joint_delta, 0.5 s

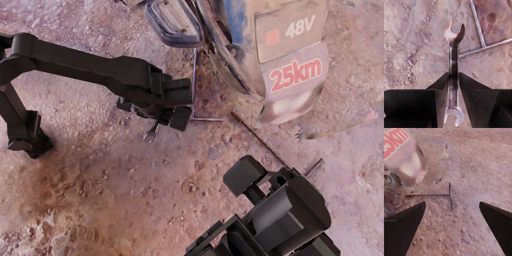R joints 0 70 73 -44 0 -1, 352 -262 428, 75 0 -66, 1 -100 1, 86. L joints -34 105 73 -53 -13 -64, 311 101 213, 20 14 -97, 52 -86 -2, 13. Camera 170 -224 912, 25 31 -92, 79 -62 0

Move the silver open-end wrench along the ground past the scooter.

L384696752452506526487
